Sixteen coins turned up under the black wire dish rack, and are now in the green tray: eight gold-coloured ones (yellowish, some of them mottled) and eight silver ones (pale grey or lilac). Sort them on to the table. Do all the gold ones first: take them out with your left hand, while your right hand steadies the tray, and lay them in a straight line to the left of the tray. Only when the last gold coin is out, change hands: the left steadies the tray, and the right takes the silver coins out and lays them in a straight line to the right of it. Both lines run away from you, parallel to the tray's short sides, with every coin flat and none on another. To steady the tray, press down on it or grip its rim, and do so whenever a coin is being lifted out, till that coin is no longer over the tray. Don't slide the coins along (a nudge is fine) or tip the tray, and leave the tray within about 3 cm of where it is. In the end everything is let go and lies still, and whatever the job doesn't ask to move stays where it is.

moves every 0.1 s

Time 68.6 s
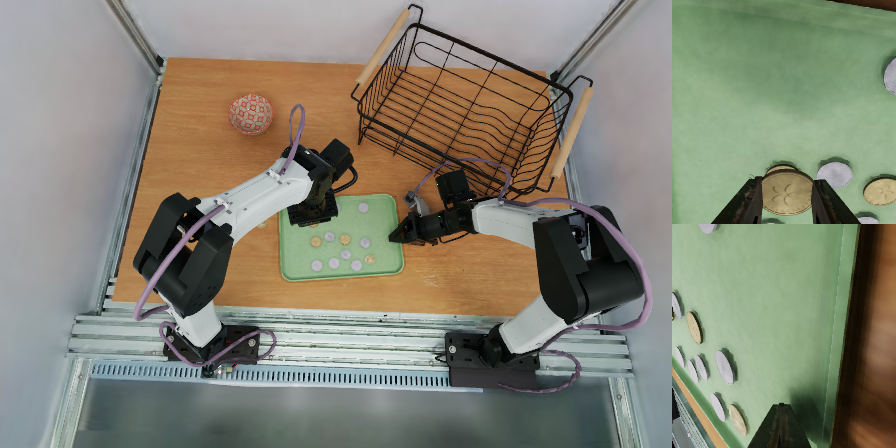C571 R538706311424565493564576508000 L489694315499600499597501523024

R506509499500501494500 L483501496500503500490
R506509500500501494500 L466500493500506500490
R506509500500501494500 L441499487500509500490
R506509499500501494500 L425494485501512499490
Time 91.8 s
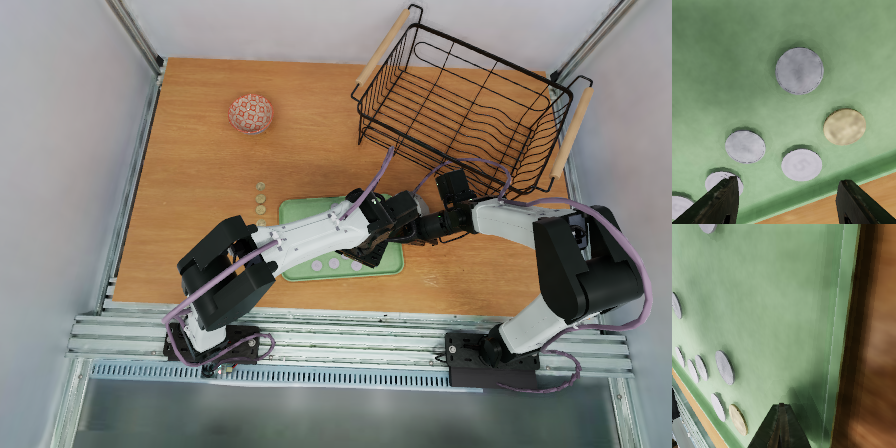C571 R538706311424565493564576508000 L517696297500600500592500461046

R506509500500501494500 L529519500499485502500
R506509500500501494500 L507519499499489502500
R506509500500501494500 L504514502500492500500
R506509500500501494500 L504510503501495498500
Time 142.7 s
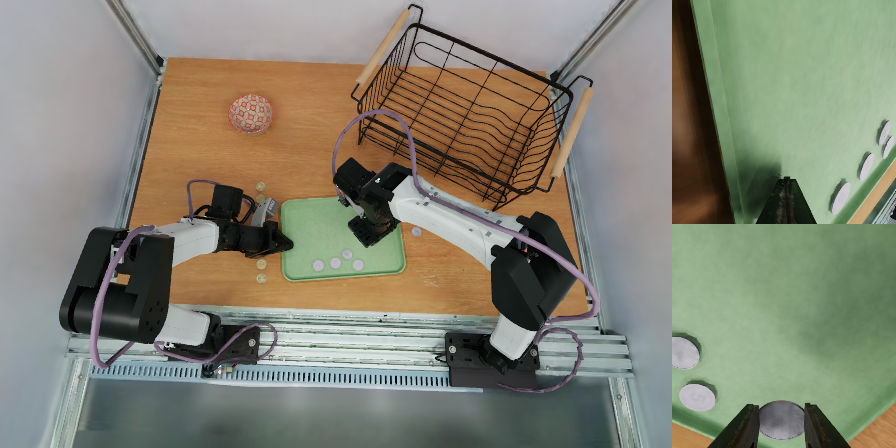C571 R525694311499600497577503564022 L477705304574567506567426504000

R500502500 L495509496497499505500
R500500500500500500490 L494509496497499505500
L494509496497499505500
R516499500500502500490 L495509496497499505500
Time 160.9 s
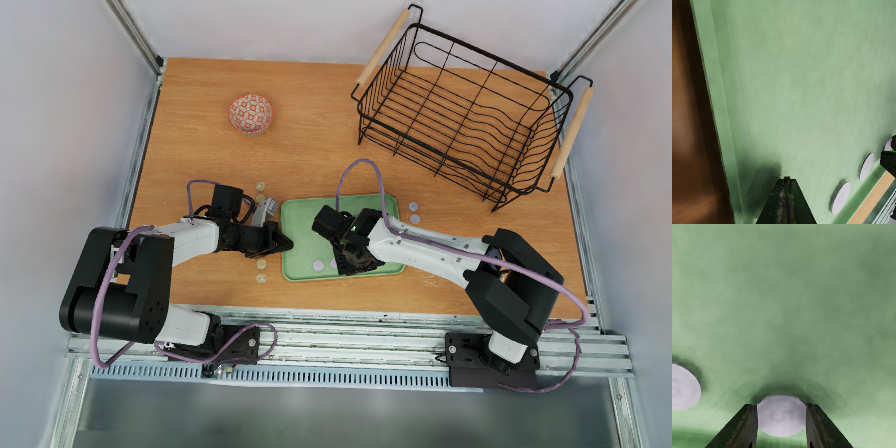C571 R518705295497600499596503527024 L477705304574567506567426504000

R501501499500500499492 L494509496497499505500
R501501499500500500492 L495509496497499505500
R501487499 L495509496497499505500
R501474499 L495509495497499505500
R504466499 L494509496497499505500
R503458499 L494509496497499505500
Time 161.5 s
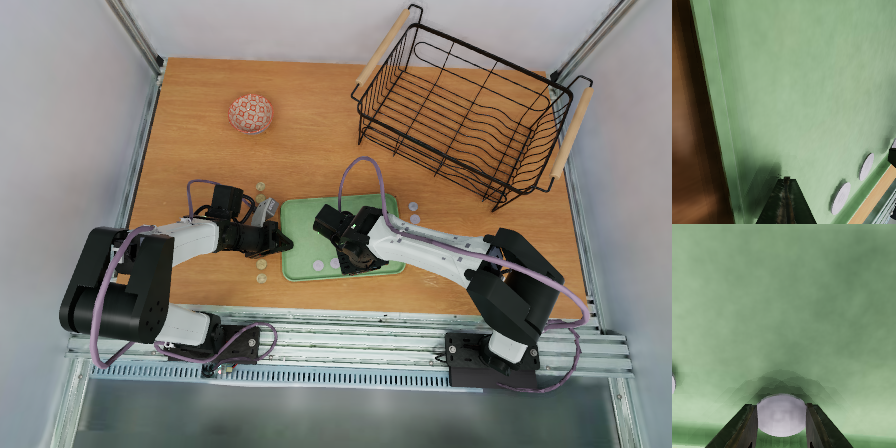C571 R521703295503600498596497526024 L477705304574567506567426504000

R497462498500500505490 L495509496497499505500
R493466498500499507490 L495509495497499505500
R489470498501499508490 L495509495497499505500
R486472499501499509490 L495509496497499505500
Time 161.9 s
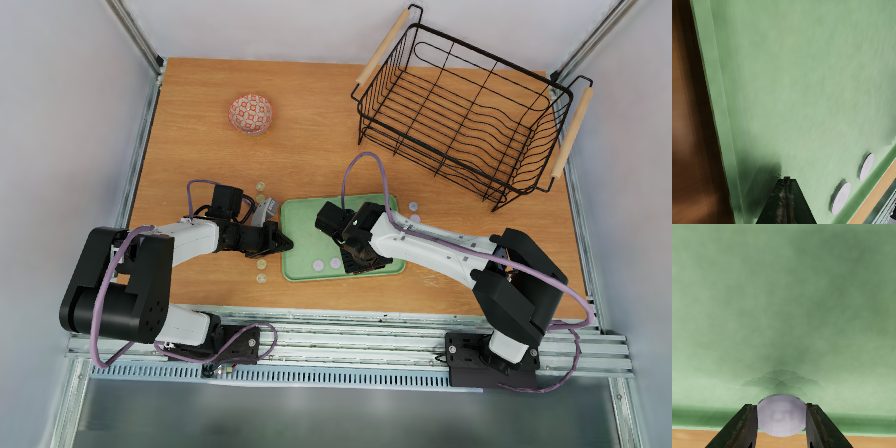C571 R523701294506600497597495526024 L477705304574567506567426504000

R486473499501499509490 L495509496497499505500
R485473500501499510490 L495509496497499505500
R486476499501499510490 L494509496497499505500
R489483498500499508490 L494509496497499505500
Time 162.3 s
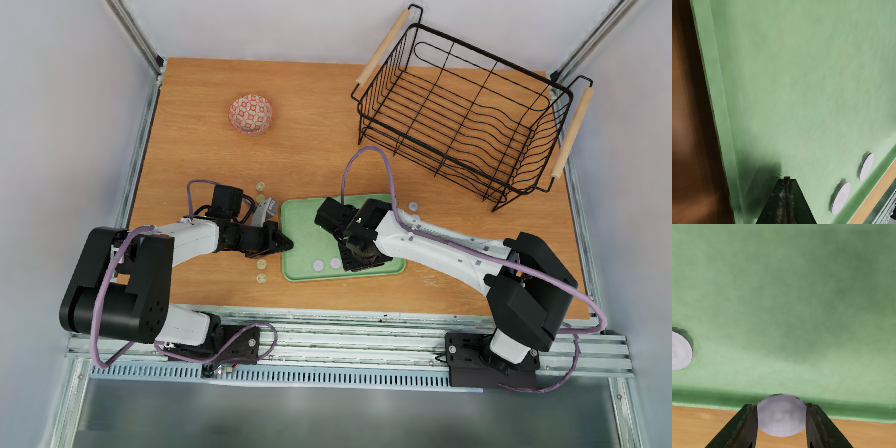C571 R521695295500600500597500525024 L477705304574567506567426504000

R493492496499499504490 L495509496497499505500
R496500497 L495509495497499505500
R499503497 L495509495497499505500
R500504499 L494509496497499505500
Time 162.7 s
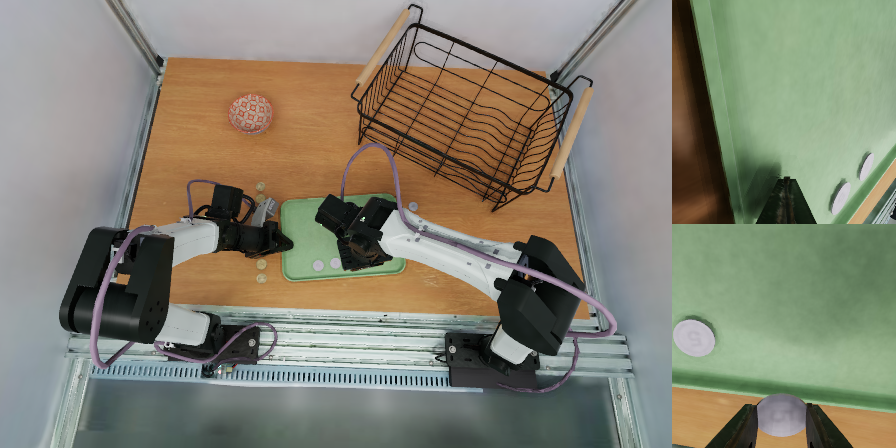C571 R520693295497600499597503525024 L477705304574567506567426504000

R500504500 L495509496497499505500
R501504500 L495509496497499505500
R501504500 L495509495497499505500
R501504500 L494509496497499505500
R501504500 L494509496497499505500
R501504500 L495509496497499505500
R501503500 L495509495497499505500
L495509495497499505500
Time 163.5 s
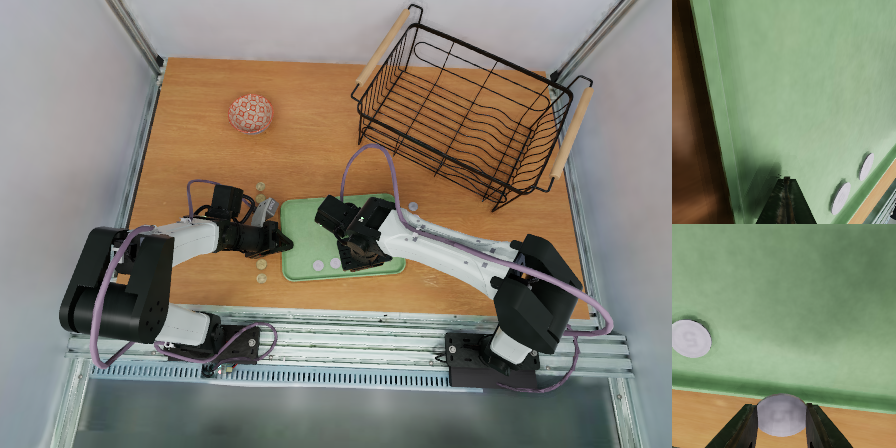C571 R520694295498600498597502525024 L477705304574567506567426504000

L495509496497499505500
L495509496497499505500
R521499500501498500490 L495509496497499505500
R541498499501497500490 L494509496497499505500
R569497496500495500490 L494509496497499505500
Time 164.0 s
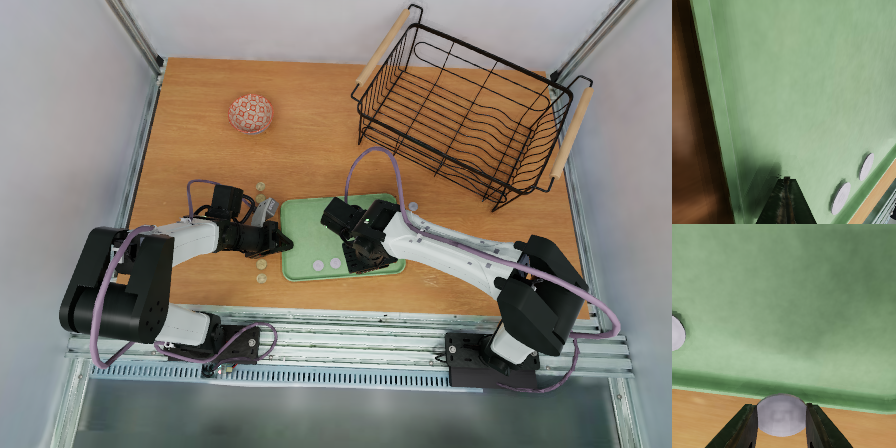C571 R526696293500600496596501527024 L477705304574567506567426504000

R586490499502495502490 L495509496497499505500
R585495500503494503490 L495509495497499505500
R578506499503491503490 L495509495497499505500
R550523498502490502490 L494509496497499505500
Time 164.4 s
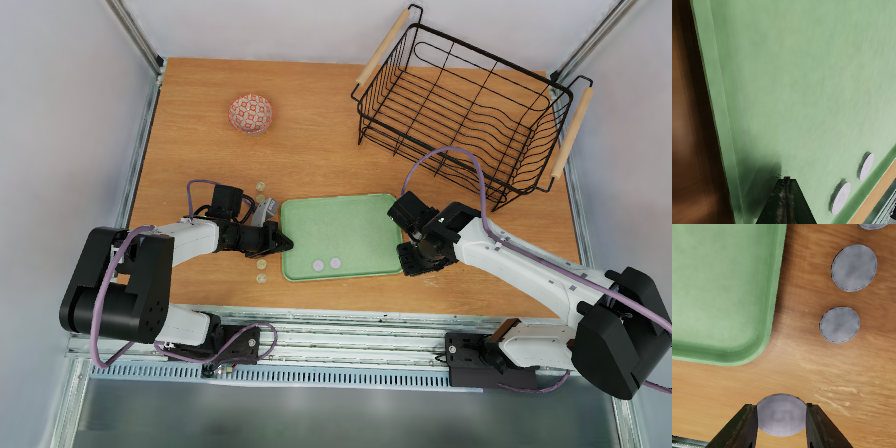C571 R553694292499600496596502528024 L477705304574567506567426504000

R527535499501489501490 L495509496497499505500
R507531501502490502490 L495509496497499505500
R499525503503493502490 L495509495497499505500
R498517503503496502490 L495509496497499505500
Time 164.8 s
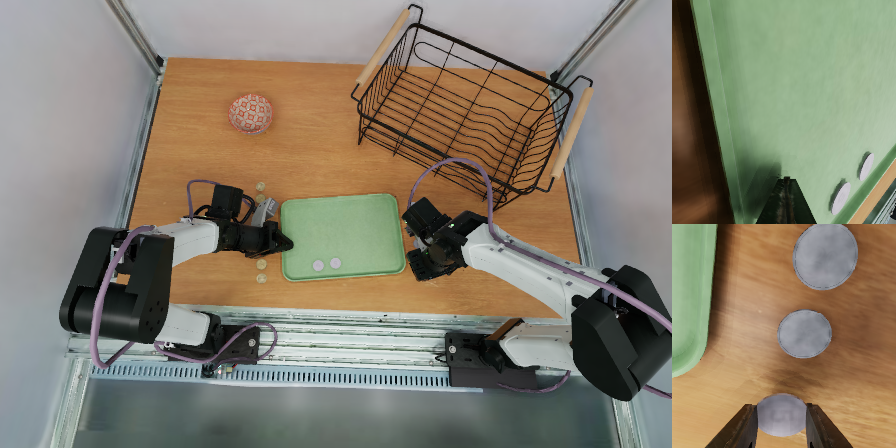C571 R557702292498600496594503535024 L477705304574567506567426504000

R499513501502498501490 L494509496497499505500
R501510499 L494509496497499505500
R503509497 L494509496497499505500
R504508496 L495509495497499505500
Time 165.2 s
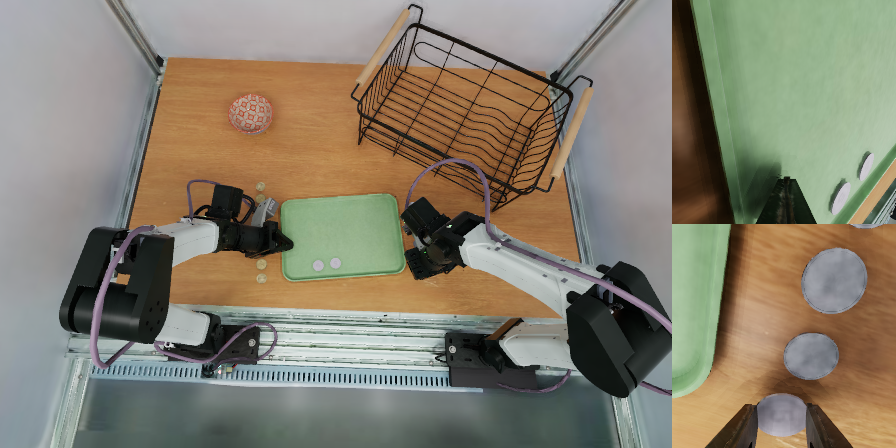C571 R556703294497600498593503536024 L477705304574567506567426504000

R504507495 L495509495497499505500
R505507495 L495509495497499505500
R505507495 L495509496497499505500
R505506496 L495509496497499505500
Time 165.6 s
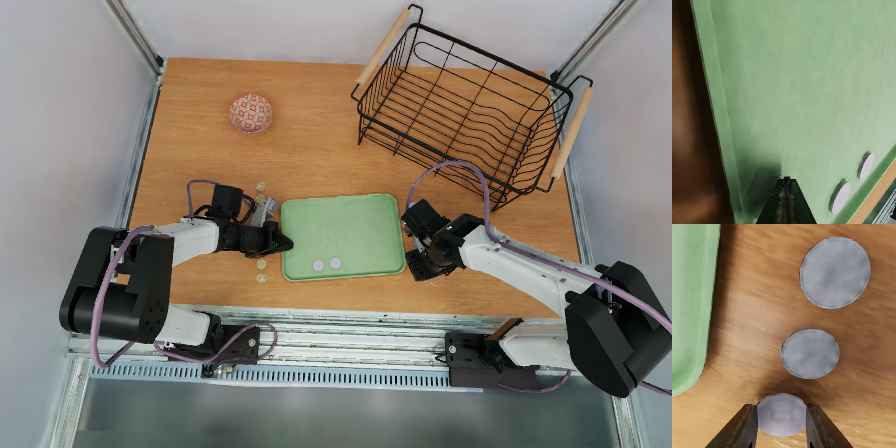C571 R557704292498600497593503536024 L477705304574567506567426504000

R502503498 L495509496497499505500
L495509496497499505500
L494509496497499505500
L494509496497499505500
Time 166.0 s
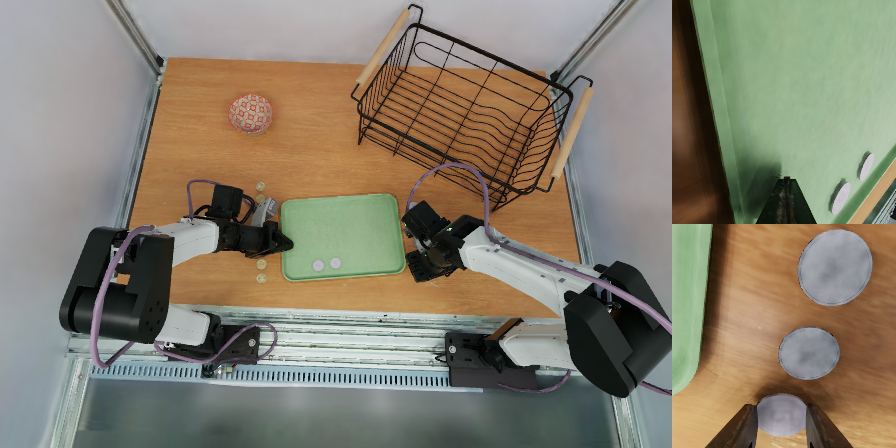C571 R557705292498600498593503536024 L477705304574567506567426504000

L495509496497499505500
L495509495497499505500
R501502500 L495509495497499505500
R500503500 L494509496497499505500
R500503500500500500514 L495509496497499505500
R500502500500500500513 L495509496497499505500
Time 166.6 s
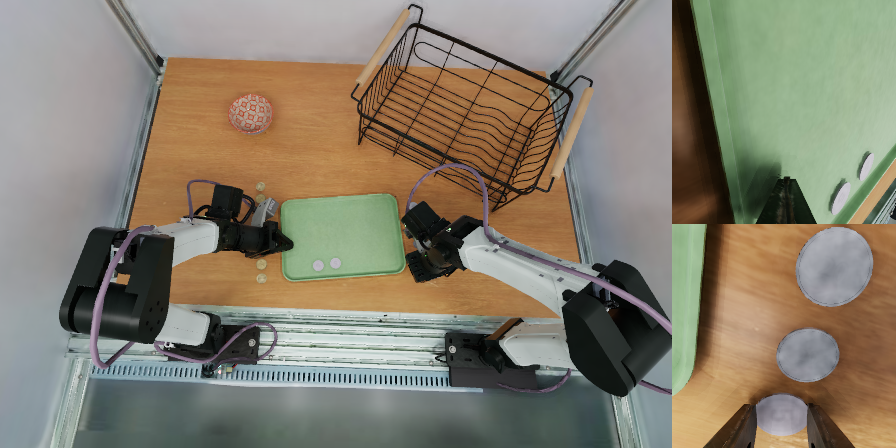C571 R557705292498600498593502536030 L477705304574567506567426504000

R500501500500500500511 L495509495497499505500
L494509496497499505500
R498501499 L494509496497499505500
L495509496497499505500
R499500500 L495509495497499505500
L495509495497499505500
R499487500 L495509496497499505500
R498473499 L495509496497499505500
R490462500500497501508 L495509496497499505500
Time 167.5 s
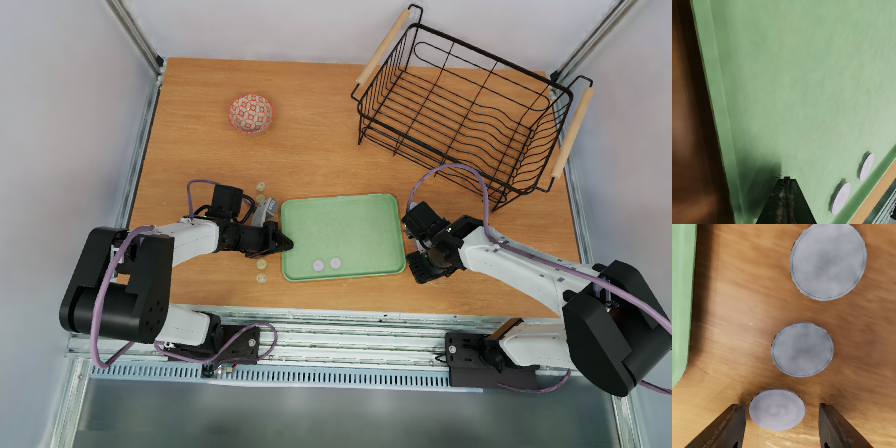C571 R558704292500600497593502536037 L477705304574567506567426504000

R479452503501494502508 L494509496497499505500
R455460505502490502505 L494509496497499505500
R438472502501488501500 L494509496497499505500
R428485500499487500500 L495509495497499505500
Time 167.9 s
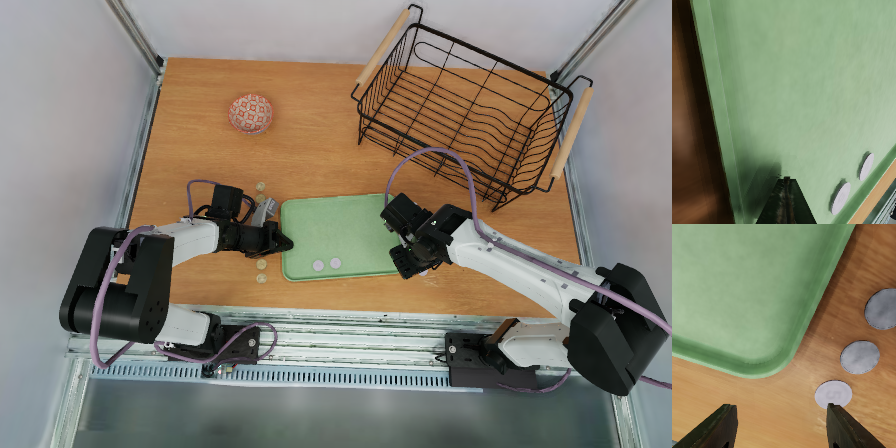C571 R544695294498600499587503549043 L477705304574567506567426504000

R426493500498489499500 L495509495497499505500
R425492503499491499500 L495509495497499505500
R423490504500491500500 L495509496497499505500
R429494503500490501500 L495509496497499505500
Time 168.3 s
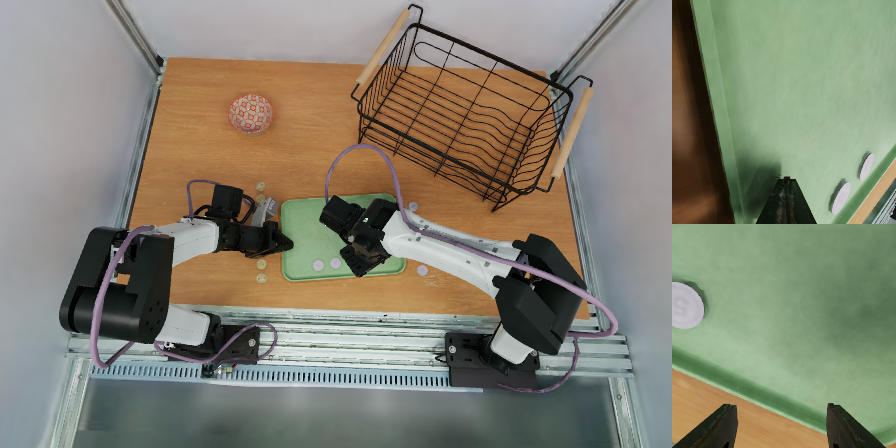C571 R518696297498600498579502561043 L477705304574567506567426504000

R437500501500490500500 L495509495497499505500
R462508499499491499500 L495509496497499505500
R479513499499491499500 L494509496497499505500
R493512499499493500500 L494509496497499505500
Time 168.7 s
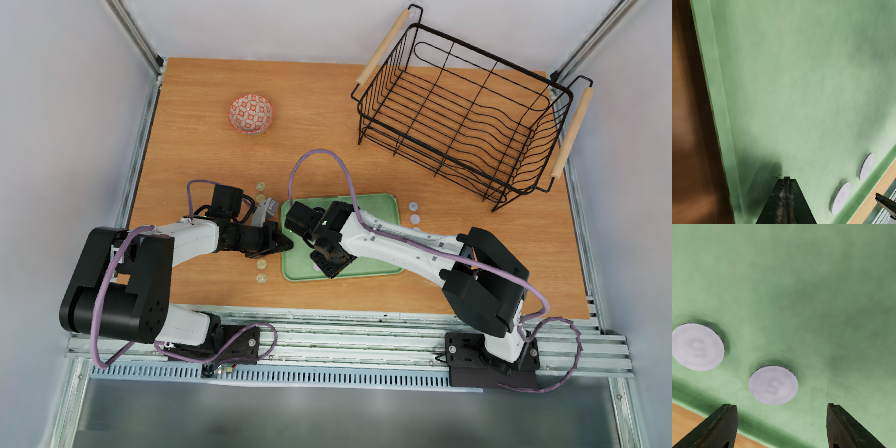C571 R506701297500600497573502568043 L477705304574567506567426504000

R495509501500495501500 L494509496497499505500
R496507501501497502500 L495509495497499505500
R498509500 L495509495497499505500
R499507499 L495509495497499505500
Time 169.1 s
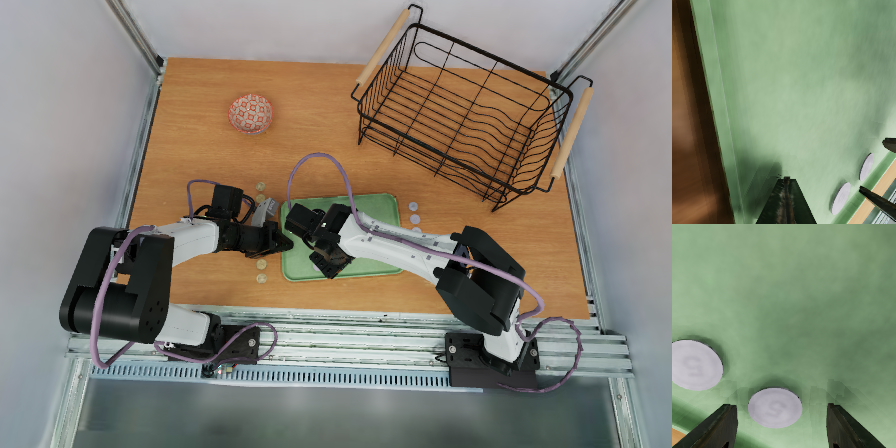C571 R505704297499600497571502570043 L477705304574567506567426504000

R498506500 L495509496497499505500
R498503500 L495509496497499505500
L495509496497499505500
L494509496497499505500
L494509496497499505500
L495509496497499505500
L495509495497499505500
L495509495497499505500
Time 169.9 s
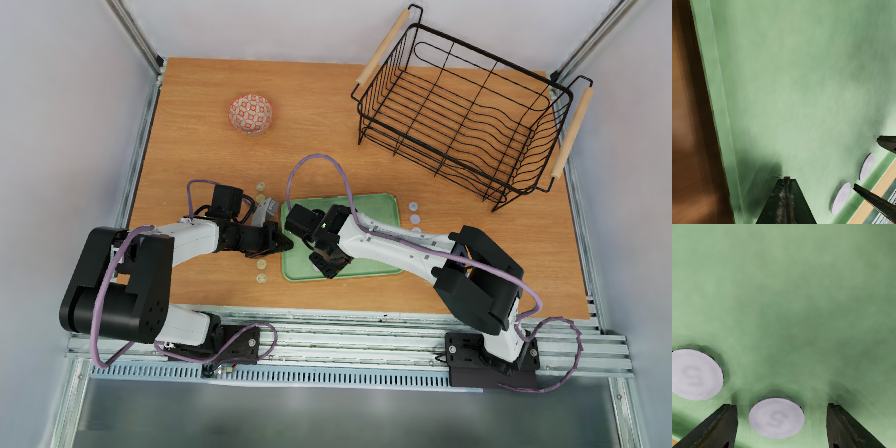C571 R505705297499600498571503571043 L477705304574567506567426504000

L494509496497499505500
L495509496497499505500
L495509496497499505500
L495509495497499505500
L495509496497499505500
L495509496497499505500
R501501499499500499473 L494509496497499505500
R501501499499500499473 L494509496497499505500
R501501499499500499482 L494509496497499505500
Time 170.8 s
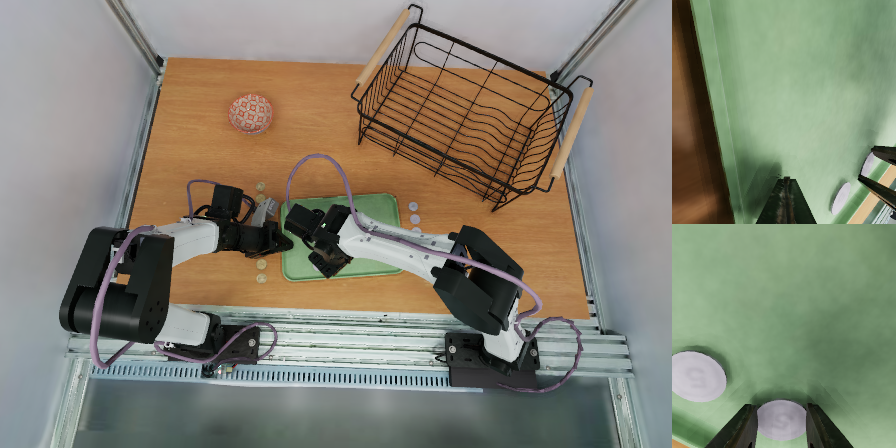C571 R504705297498600498571503571024 L477705304574567506567426504000

R502501499499500499492 L495509495497499505500
R502501499500500499492 L495509495497499505500
R502501499500500499492 L495509495497499505500
R502487499 L495509496497499505500
R502474499 L495509496497499505500
R504466498 L495509496497499505500
R504458499 L495509496497499505500
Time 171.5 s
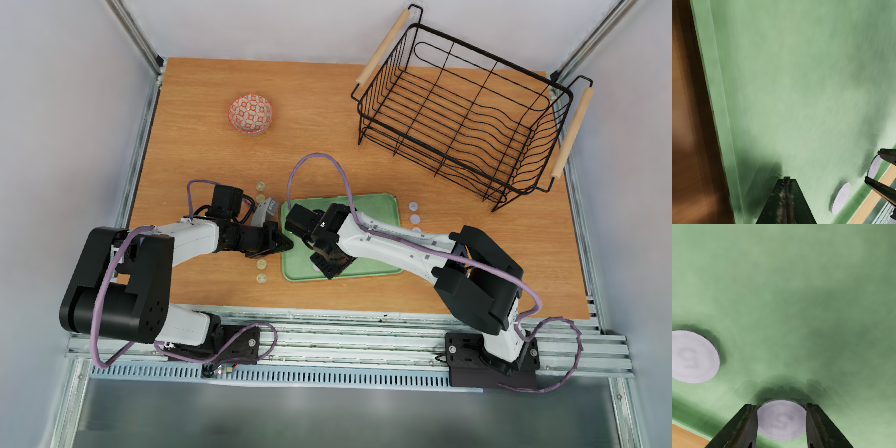C571 R506704296502600495571502571024 L477705304574567506567426504000

R501461501 L494509496497499505500
R497464503502500504490 L494509496497499505500
R495466504503500506490 L494509496497499505500
R492467506504501507490 L495509495497499505500
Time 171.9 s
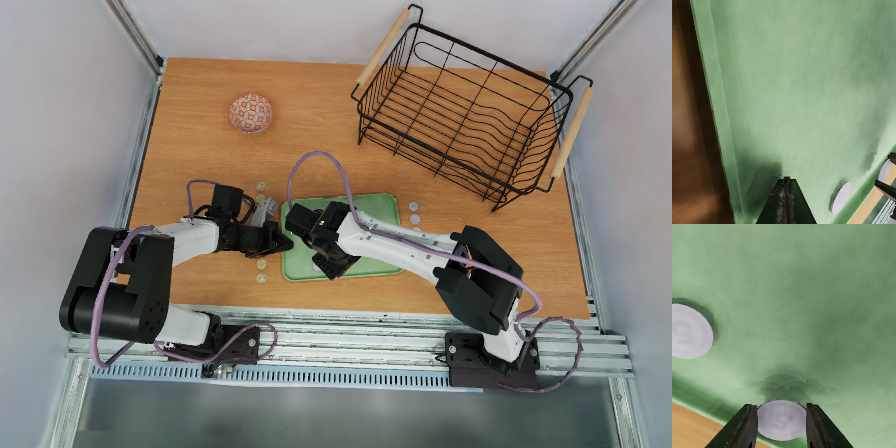C571 R508702295505600494571501571024 L477705304574567506567426504000

R491468506504501508490 L495509495497499505500
R491468506504501508490 L495509495497499505500
R491470506504501507490 L495509496497499505500
R492476505503501506490 L495509496497499505500
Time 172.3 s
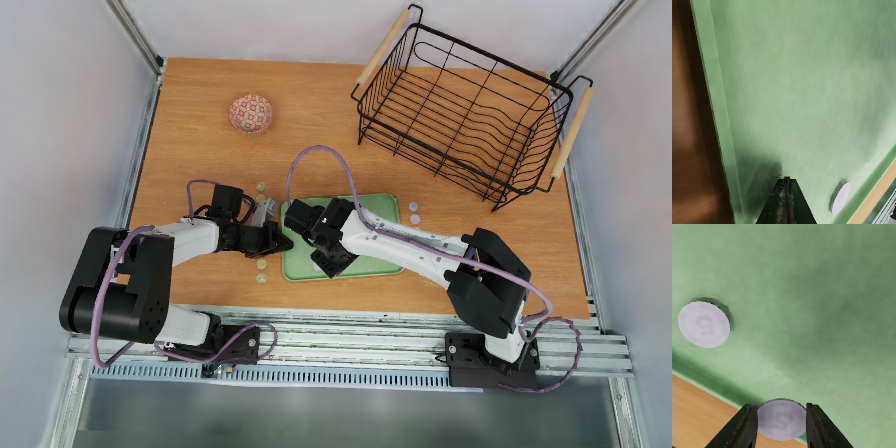C571 R506697296501600496570502571024 L477705304574567506567426504000

R496486503502501504490 L495509496497499505500
R501498501 L494509496497499505500
R502504500 L494509496497499505500
R503506499 L495509496497499505500
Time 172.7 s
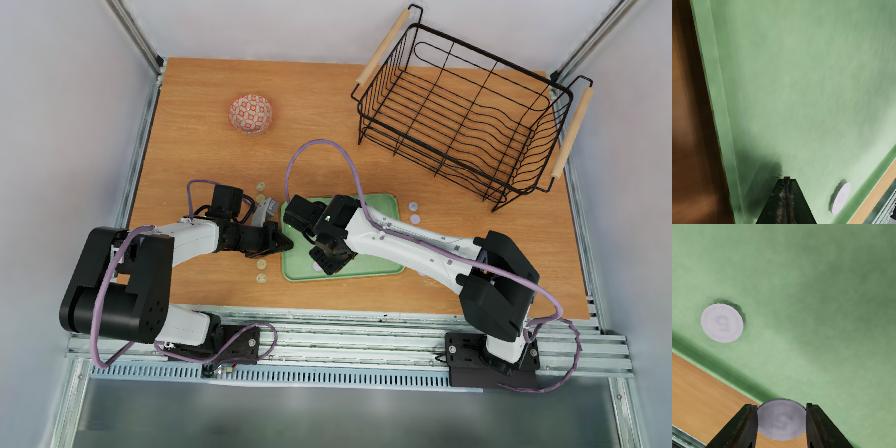C571 R505693297498600498570503571024 L477705304574567506567426504000

R502505499 L495509495497499505500
R502505499 L495509495497499505500
R502505499 L494509496497499505500
R502505499 L495509496497499505500
R502505499 L495509495497499505500
R501504499 L495509495497499505500
R500503500 L495509496497499505500
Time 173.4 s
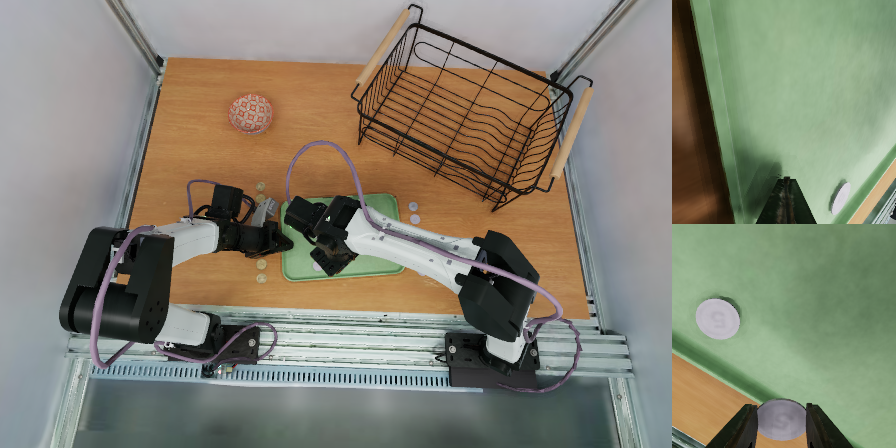C571 R506694296499600497570503571024 L477705304574567506567426504000

R499502500 L494509496497499505500
L495509496497499505500
L495509496497499505500
L495509495497499505500
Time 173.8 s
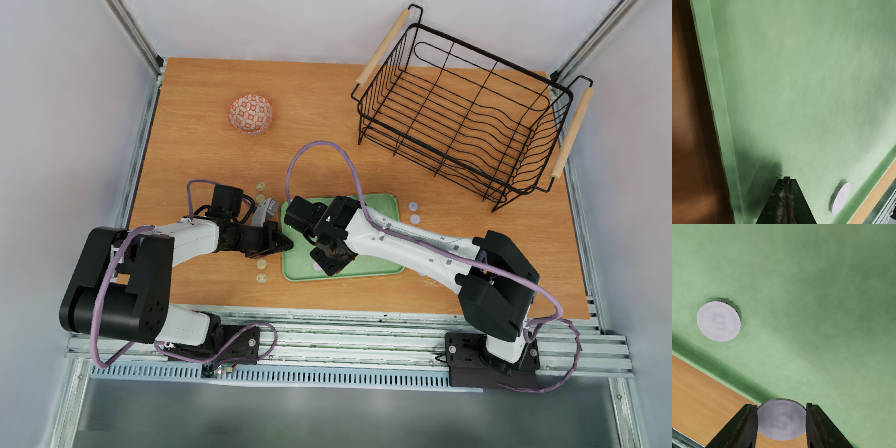C571 R506694297498600497571503571024 L477705304574567506567426504000

L494509496497499505500
L494509496497499505500
R516501497 L495509496497499505500
R532500494500502499490 L495509495497499505500
R554497490500503499490 L495509495497499505500
R562485493502505503490 L495509496497499505500
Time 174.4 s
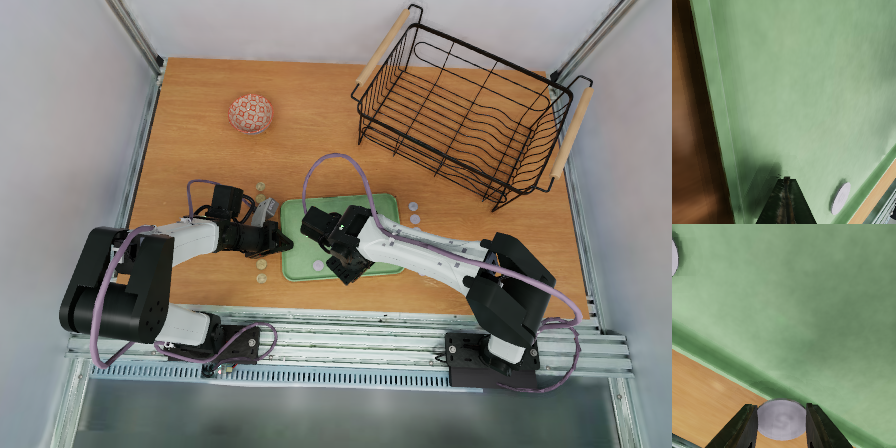C571 R518698292504600494572501569024 L477705304574567506567426504000

R565480496503505506490 L495509496497499505500
R565482495504504506490 L494509496497499505500
R565488493503503505490 L494509496497499505500
R567492491502502503490 L494509496497499505500
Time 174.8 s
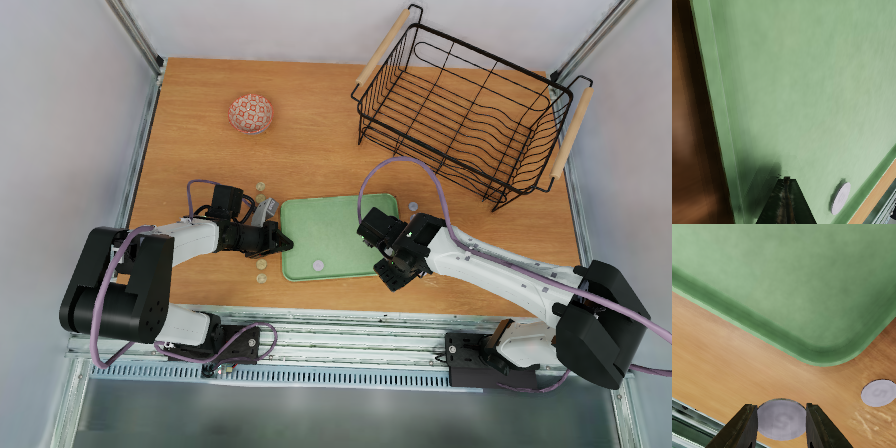C571 R542694288500600496578502562024 L477705304574567506567426504000

R559505493502501502490 L495509495497499505500
R550517494502501502490 L495509495497499505500
R529526496 L495509495497499505500
R512528501501499501490 L495509495497499505500
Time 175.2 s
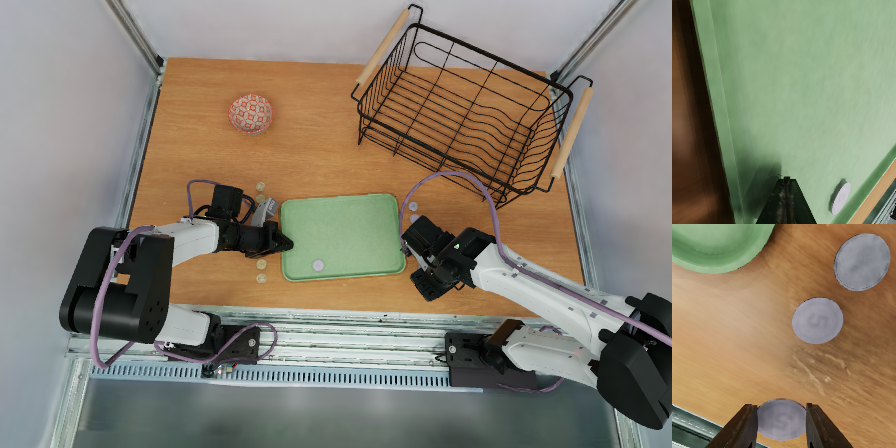C571 R558699283501600495582503558024 L477705304574567506567426504000

R497520507503498503490 L495509496497499505500
R494516509503498503490 L495509496497499505500
R496512507502498502490 L494509496497499505500
R497509505 L494509496497499505500
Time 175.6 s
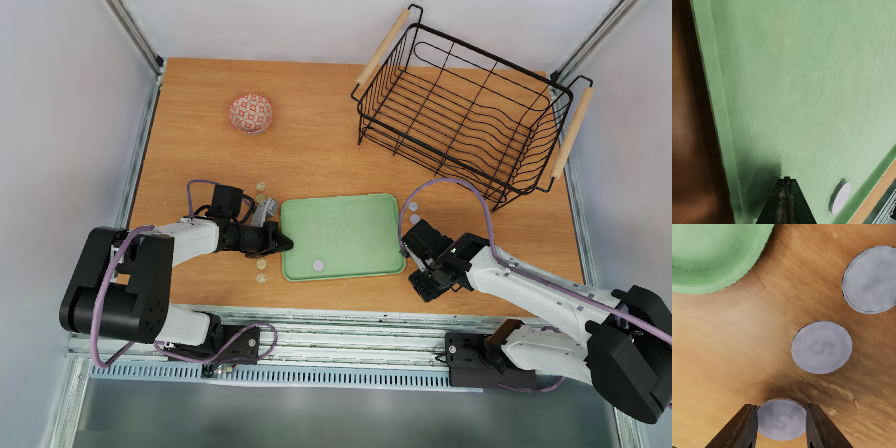C571 R558704284499600497582503558024 L477705304574567506567426504000

R498505504 L495509496497499505500
R499503503 L495509495497499505500
R500502502 L495509495497499505500
R501502501 L495509496497499505500
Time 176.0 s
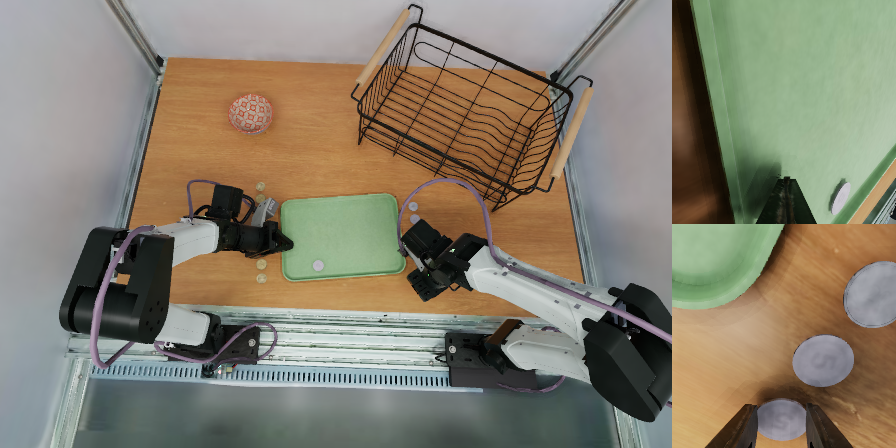C571 R557704285498600498582503558024 L477705304574567506567426504000

R501502500 L495509496497499505500
R502502500 L495509496497499505500
L494509496497499505500
L494509496497499505500
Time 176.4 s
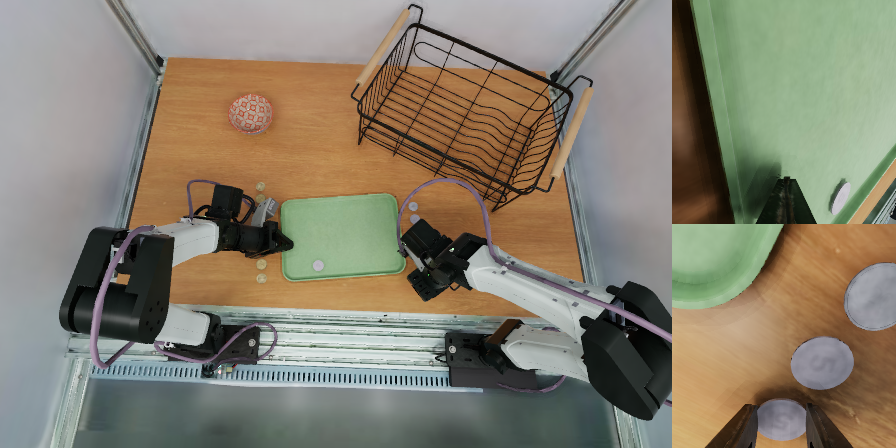C571 R557705285498600497581503559024 L477705304574567506567426504000

L495509496497499505500
L495509495497499505500
L495509495497499505500
L494509496497499505500
L495509496497499505500
R500501500 L495509496497499505500
R500503500 L495509495497499505500
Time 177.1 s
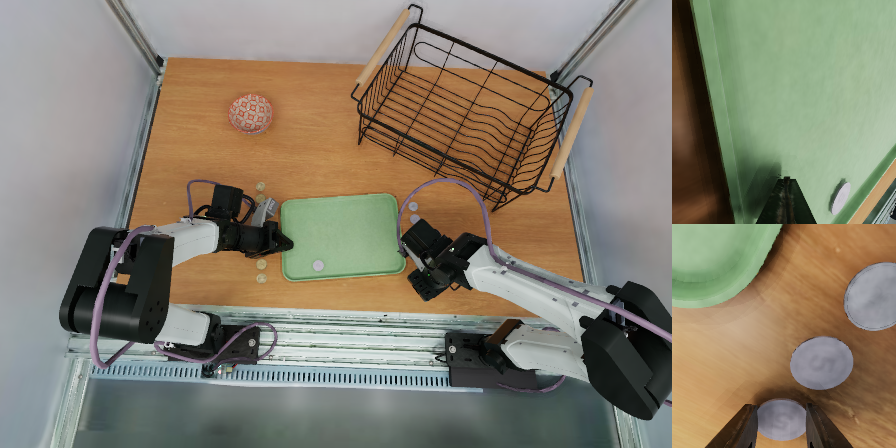C571 R557705285498600497580503559024 L477705304574567506567426504000

R500503500500500500514 L494509496497499505500
R499502500500500500513 L494509496497499505500
R499500501500500500511 L495509496497499505500
L495509495497499505500
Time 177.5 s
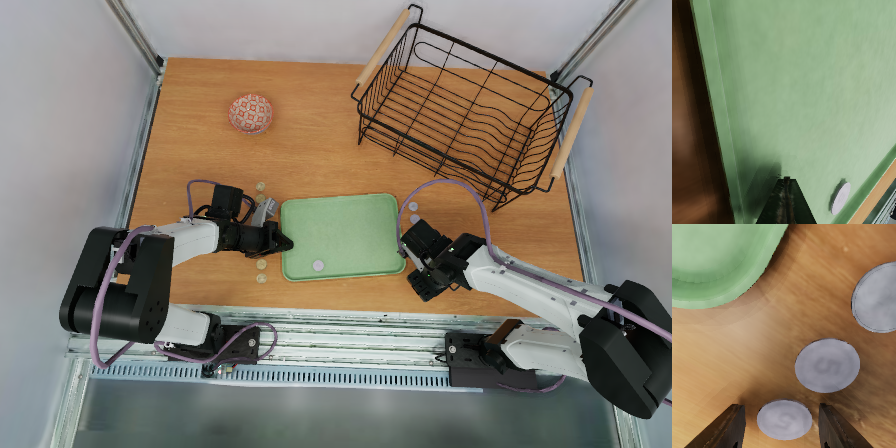C571 R557706285497600497580504559035 L477705304574567506567426504000

R501486501 L495509495497499505500
R501473501 L494509496497499505500
R488462503501505500510 L495509496497499505500
R472452507502511501510 L495509495497499505500
R445461511503518501507 L495509495497499505500
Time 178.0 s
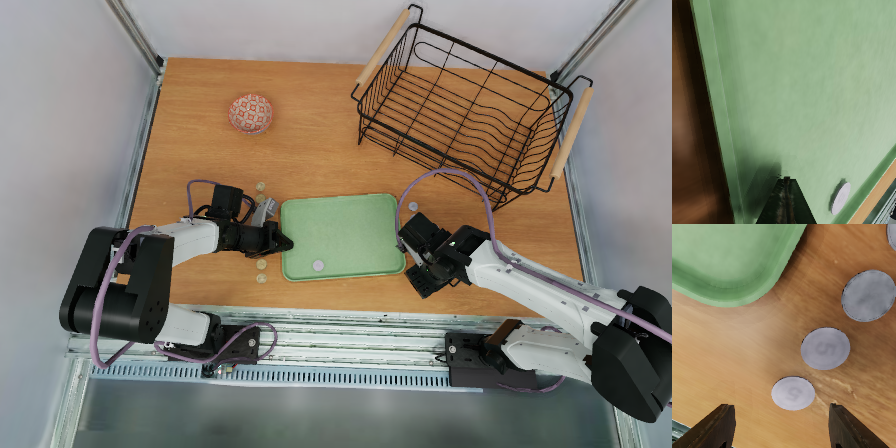C571 R553697286497600497582504556045 L477705304574567506567426504000

R427476508501524500500 L495509496497499505500
R418491507499529498500 L494509496497499505500
R415496508499532498500 L495509496497499505500
R413492511501534500500 L495509496497499505500
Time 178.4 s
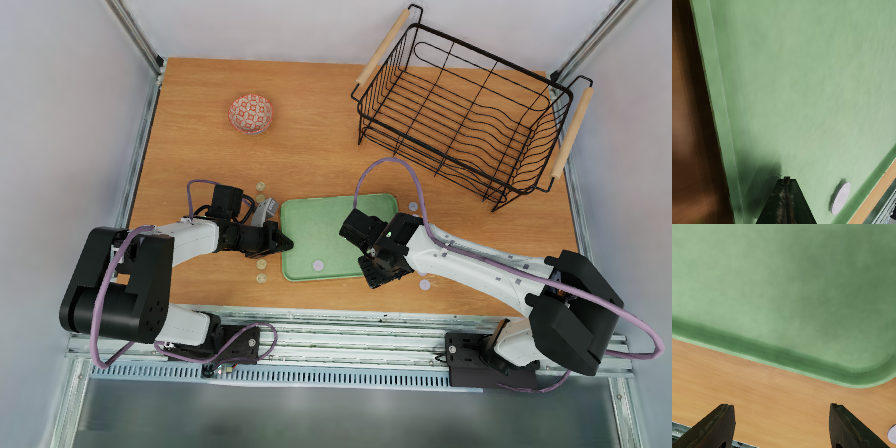C571 R527696289499600496592502539045 L477705304574567506567426504000

R411489511502534501500 L495509495497499505500
R416493509501534500500 L494509496497499505500
R422497506500534499500 L494509496497499505500
R448508502500531498500 L495509496497499505500
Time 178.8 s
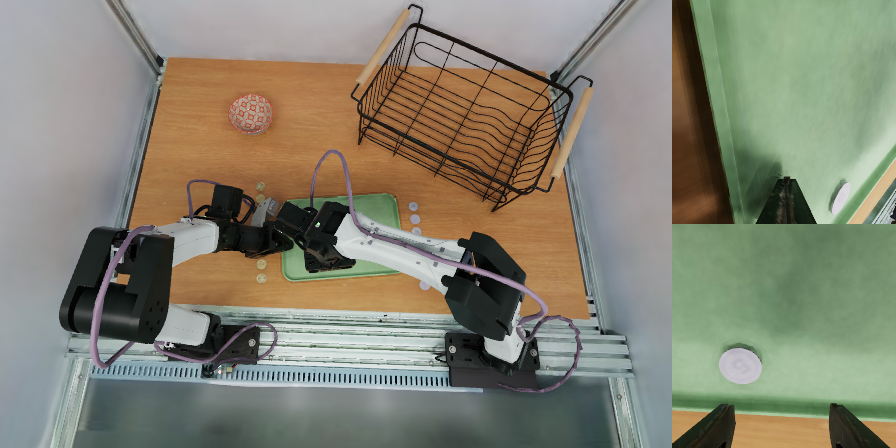C571 R499697294496600499599504513045 L477705304574567506567426504000

R472516499500528498500 L495509495497499505500
R494515496499520497500 L495509495497499505500
R497510498501514499500 L495509496497499505500
R497507499501508500500 L495509496497499505500
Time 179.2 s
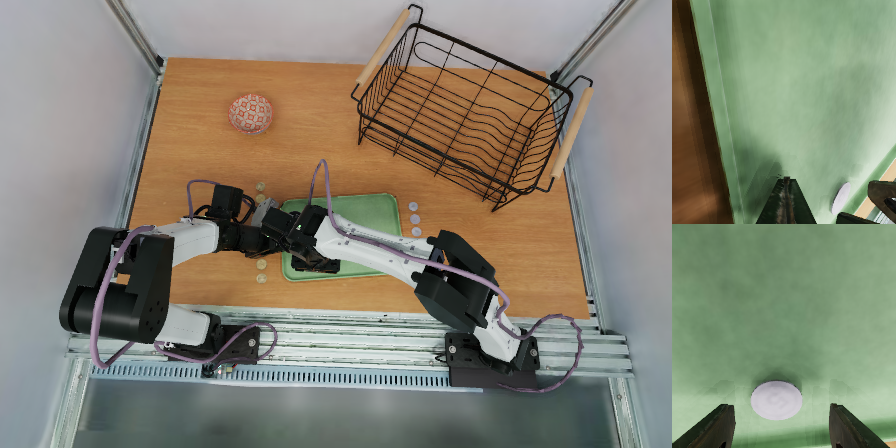C571 R496703294499600498600501495045 L477705304574567506567426504000

R496507499501505501500 L495509496497499505500
R498507498501503500500 L494509496497499505500
R499508498 L494509496497499505500
R500505498 L494509496497499505500
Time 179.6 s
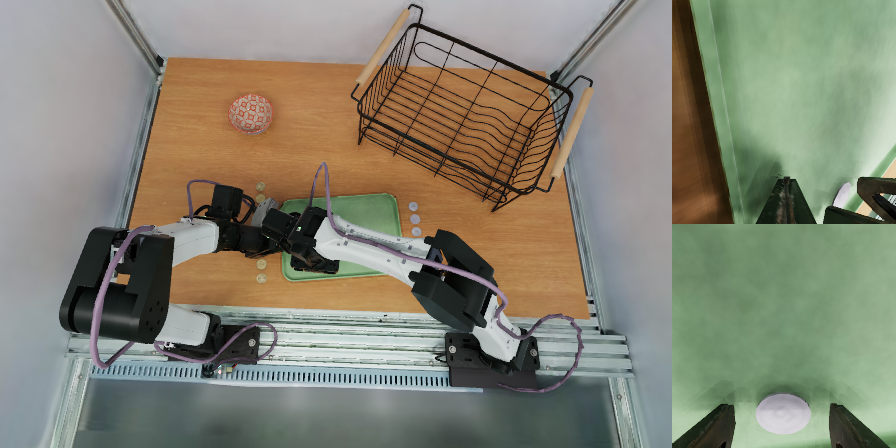C571 R495705294498600499600502493045 L477705304574567506567426504000

R499503498 L495509495497499505500
R500501497 L495509495497499505500
R500501497 L495509495497499505500
R500501497 L495509496497499505500
R500501498 L495509496497499505500
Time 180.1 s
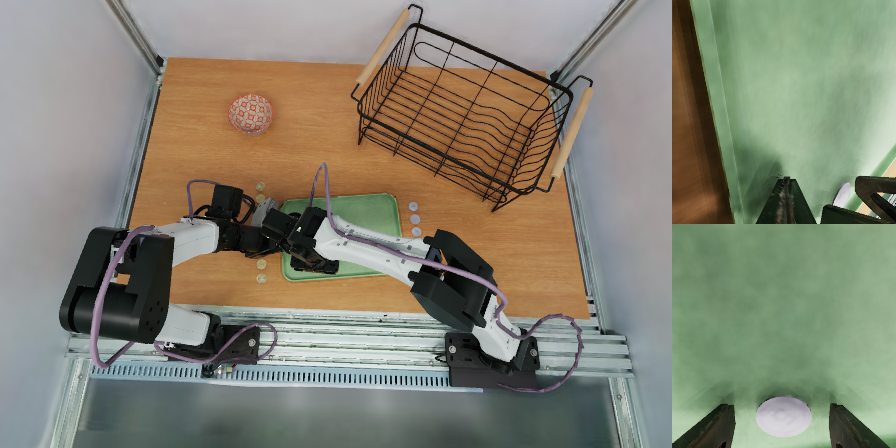C571 R495705294498600499600502492045 L477705304574567506567426504000

R500501498 L495509496497499505500
R500501498 L495509496497499505500
R500501498 L494509496497499505500
R500501498 L494509496497499505500
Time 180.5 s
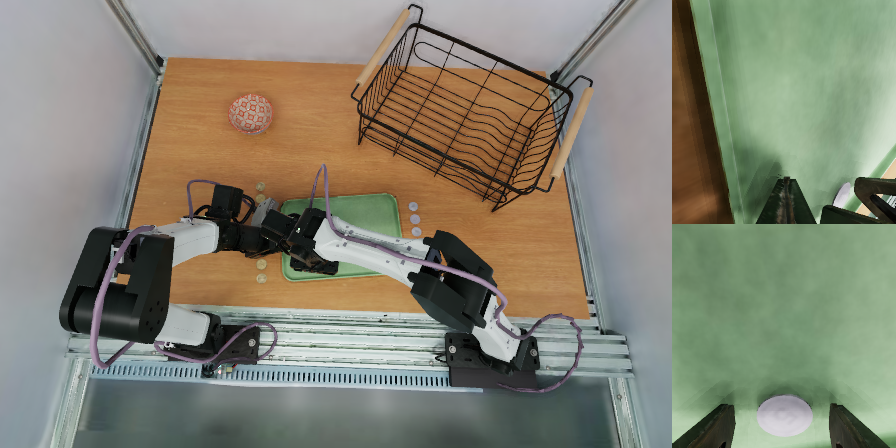C571 R495705294498600500600502491045 L477705304574567506567426504000

R500501498 L494509496497499505500
L495509495497499505500
L495509495497499505500
L495509495497499505500
L495509496497499505500
L495509496497499505500
R500501499499500500471 L495509496497499505500
